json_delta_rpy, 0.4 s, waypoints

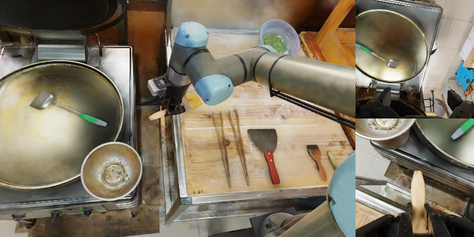R 462 -132 160, -4 14 -99, 96 27 0, 20. L 376 476 493, 50 1 -87, -1 100 0, 87. Camera 79 1 830, 45 -21 -87, -23 -97 12

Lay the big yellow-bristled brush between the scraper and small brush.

{"right": {"position": {"x": -78.1, "y": -141.2, "z": 0.2}, "rotation": {"roll": 0.0, "pitch": -0.1, "yaw": 20.4}, "grip": 0.00}, "left": {"grip": 1.00}}
